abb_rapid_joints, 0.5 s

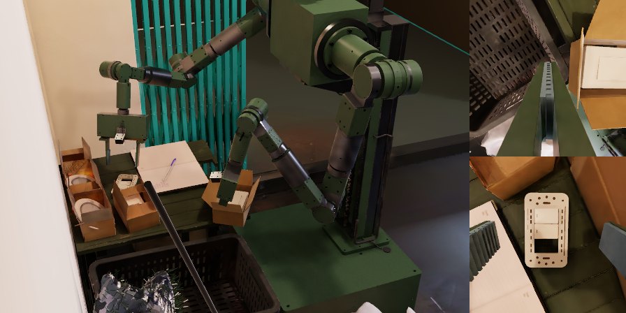R joints 143 -77 -121 -73 46 98 -35, 637 -179 104, 16 29 -94, 90 -43 2, 86. L joints -94 -100 132 -132 0 126 -12, 421 170 128, 14 -24 -96, -52 -84 13, 0. Torso joints 543. Base. Camera 888 1504 1128, -30 -80 -52, -94 35 0
T_ROB_R: MoveAbsJ [142.7,-76.7,-121.0,-72.9,46.2,97.7,-35.0], vmax, fine, tool0;
T_ROB_R: g_MoveTo 85.7;
T_ROB_L: MoveAbsJ [-94.3,-99.8,132.2,-131.9,-0.4,126.2,-11.7], vmax, fine, tool0;
T_ROB_L: g_MoveTo 0.0;
Set_torso [543.0];
Set_base [0.0,0.0,0.0];

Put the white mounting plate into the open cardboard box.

T_ROB_R: MoveAbsJ [142.2,-78.7,-123.8,-65.0,44.2,93.7,-36.8], vmax, fine, tool0;
T_ROB_R: g_MoveTo 86.0;
